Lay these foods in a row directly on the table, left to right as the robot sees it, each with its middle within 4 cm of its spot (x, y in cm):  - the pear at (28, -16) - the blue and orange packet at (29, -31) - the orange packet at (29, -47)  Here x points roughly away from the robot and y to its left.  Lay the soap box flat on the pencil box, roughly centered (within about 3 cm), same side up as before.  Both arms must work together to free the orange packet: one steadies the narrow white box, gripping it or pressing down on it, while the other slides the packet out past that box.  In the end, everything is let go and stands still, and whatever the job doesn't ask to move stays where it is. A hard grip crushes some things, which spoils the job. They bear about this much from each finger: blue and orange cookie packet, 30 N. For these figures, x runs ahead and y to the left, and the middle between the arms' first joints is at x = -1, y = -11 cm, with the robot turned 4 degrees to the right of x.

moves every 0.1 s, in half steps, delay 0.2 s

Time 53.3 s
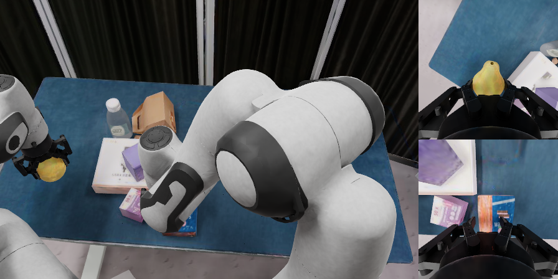C554 R473742367500600500600500495063e527592318 L393725389500600500584500554067e386590298

R512516499498500501513
R512518499498500501507
R509516499500500500510
R509514499500500500506
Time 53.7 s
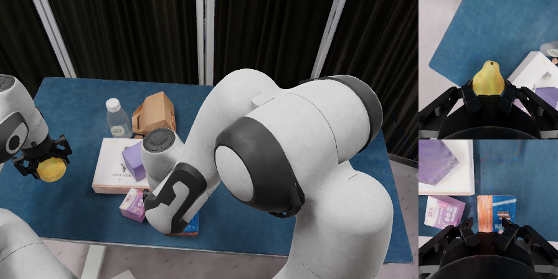C554 R475745367500600499600500496079e527593320 L393725389500600500584500554067e386590298

R503510498 L520494493e489506484
R503510498 L540490487e486508473
R519508496501504502500 L558484479500504500490
R537504496501506502500 L559482476
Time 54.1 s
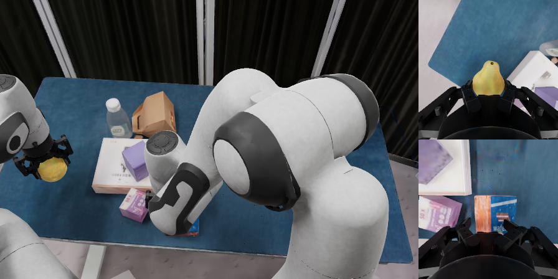C554 R476747367500600499600500496085e527594321 L397724388500600500584500554067e385590296

R560502495500506500500 L559480476500502500490
R568496496500506500500 L559480476501504502490
R570498495500506500500 L560482478
R568498492 L560484478500502500490
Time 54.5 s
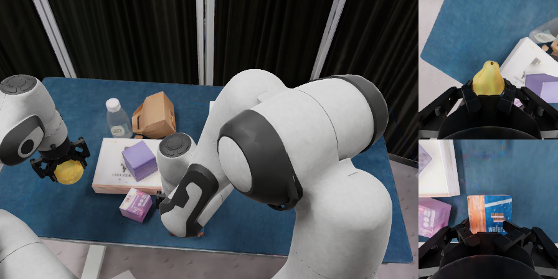C554 R486748367501600500600499491085e529593320 L410720384500600500586500550067e383592290

R566498493 L561486479500504500490
R569498494 L563484483
R569498494 L565488484500502500490
R569500494 L565490484500504500490
